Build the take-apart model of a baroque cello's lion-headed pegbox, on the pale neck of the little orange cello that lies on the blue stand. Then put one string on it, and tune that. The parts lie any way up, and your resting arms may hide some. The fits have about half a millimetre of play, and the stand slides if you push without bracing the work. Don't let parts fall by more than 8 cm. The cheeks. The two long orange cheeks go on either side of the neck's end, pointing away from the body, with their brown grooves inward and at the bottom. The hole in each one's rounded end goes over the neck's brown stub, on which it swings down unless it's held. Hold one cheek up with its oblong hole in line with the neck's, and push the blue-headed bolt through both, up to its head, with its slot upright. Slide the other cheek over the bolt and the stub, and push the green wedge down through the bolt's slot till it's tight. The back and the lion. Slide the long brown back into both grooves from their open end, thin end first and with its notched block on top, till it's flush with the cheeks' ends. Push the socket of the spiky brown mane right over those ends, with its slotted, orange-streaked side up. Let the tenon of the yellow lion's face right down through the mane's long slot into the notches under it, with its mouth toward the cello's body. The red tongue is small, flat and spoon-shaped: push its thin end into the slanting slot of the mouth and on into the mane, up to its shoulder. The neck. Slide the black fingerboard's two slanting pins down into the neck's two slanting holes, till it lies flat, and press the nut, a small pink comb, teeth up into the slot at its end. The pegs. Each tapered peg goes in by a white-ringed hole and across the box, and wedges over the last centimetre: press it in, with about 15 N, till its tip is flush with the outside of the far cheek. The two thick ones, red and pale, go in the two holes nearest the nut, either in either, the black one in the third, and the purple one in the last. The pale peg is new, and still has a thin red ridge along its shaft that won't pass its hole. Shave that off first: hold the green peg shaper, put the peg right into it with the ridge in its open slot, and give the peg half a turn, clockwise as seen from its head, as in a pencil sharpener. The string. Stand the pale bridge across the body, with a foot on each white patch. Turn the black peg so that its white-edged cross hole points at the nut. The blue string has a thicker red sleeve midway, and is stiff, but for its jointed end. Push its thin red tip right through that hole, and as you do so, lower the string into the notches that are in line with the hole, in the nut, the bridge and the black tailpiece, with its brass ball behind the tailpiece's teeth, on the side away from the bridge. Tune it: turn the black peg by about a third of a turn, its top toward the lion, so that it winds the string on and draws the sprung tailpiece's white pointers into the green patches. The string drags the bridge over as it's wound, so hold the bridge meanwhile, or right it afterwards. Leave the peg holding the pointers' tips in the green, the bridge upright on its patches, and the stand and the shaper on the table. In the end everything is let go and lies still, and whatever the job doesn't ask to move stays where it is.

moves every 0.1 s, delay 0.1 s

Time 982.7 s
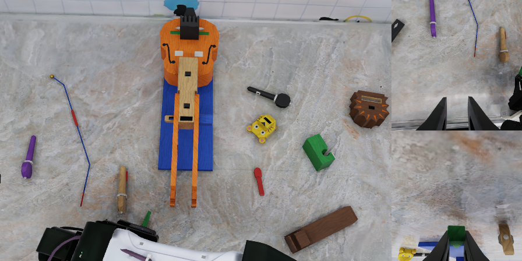C562 R479704301519586547405504531013 L425654310512594532599487499018

R497478499501500504490
R497479500501500504490
R498483500501500503490
R498488500
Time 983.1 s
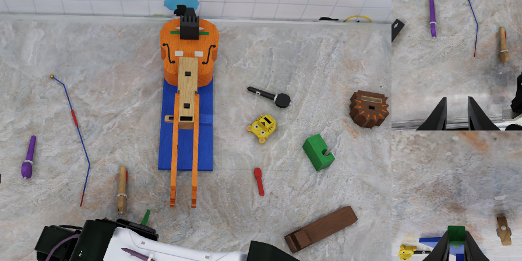C562 R479699301517586548405502531013 L425654310512594532599487499018

R499495500
hold
R501503500
R500502500
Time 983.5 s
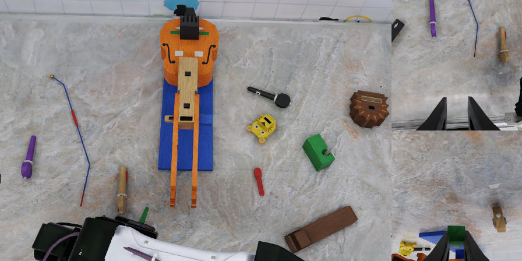C562 R478698301517586548405501531013 L425654310512594532599487499018

R500502500
R500502500
R500502500
R500502500
R500502500
R500502500
R500502500
R500502500
R500502500
R500502500
R500502500
R500502500
R498496508504509508490
R496489517508518516490 L501500500500501500500
R494481524512526524490
R491473528514530529490
R492466533514532533490
